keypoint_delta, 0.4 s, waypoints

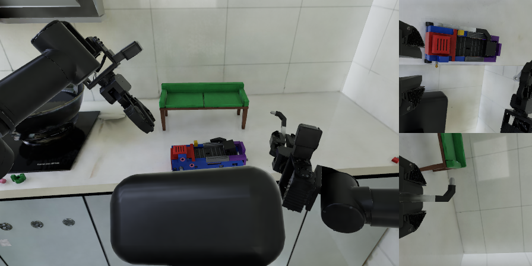R 260 432 630, 18 9 98, 97 12 -19, 12. L -141 375 603, 60 79 -9, 10 -19 -98, 26. Camera 562, 0 55 83, 100 0 0

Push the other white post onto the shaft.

R409498422426462490404456509 L469456441549449511532474488
